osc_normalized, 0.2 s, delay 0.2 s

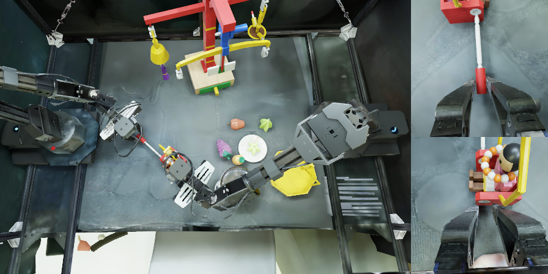R -138 81 31, 46 54 -71, 76 -65 0, 17. L -8 223 33, -34 -44 -83, -73 68 -6, 13. Camera -257 -3 828, 29 0 -96, -2 -100 0

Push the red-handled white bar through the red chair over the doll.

[-0.010, -0.001, -0.001, 0.000, -0.003, 0.003, 0.47, -0.020, -0.022, 0.002, 0.000, 0.000, 0.000, 1.00]
